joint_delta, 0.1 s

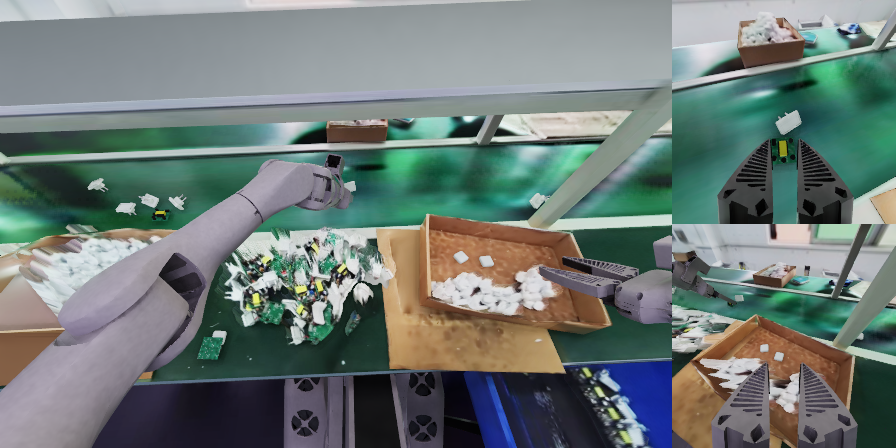R joints -130 -61 52 -128 65 -58 15, 467 -380 154, 66 27 -70, 37 -93 -1, 55. L joints 22 23 68 -60 -82 43 24, 774 77 33, 62 -17 -77, -27 -96 -1, 46. Camera 212 67 646, 60 3 -80, 2 -100 -2

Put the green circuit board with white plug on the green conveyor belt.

R500500500500500500500502 L498494503511505497492455
